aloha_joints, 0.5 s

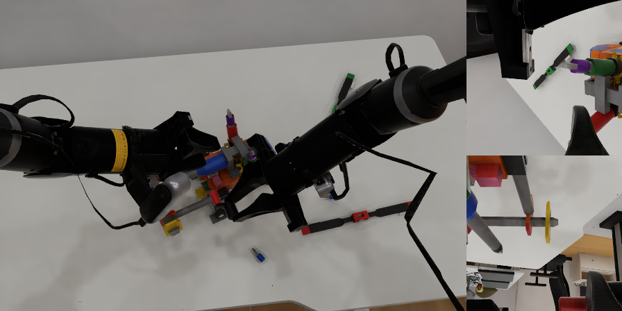R joints 24 121 -56 77 47 31, 260 -13 168, -15 73 -67, -96 -27 -7, 23. L joints -20 117 -52 76 -44 62, 338 31 199, 23 -80 -56, -10 55 -83, 35. Camera 19 24 718, 51 -6 -86, -11 -99 0
[-0.345, 2.045, -0.900, 1.327, -0.759, 1.083, 0.35, 0.424, 2.116, -0.981, 1.339, 0.816, 0.543, 0.23]

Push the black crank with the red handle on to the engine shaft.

[-0.349, 2.055, -0.876, 1.412, -0.852, 1.182, 0.34, 0.314, 2.141, -0.972, 1.458, 0.941, 0.300, 0.12]
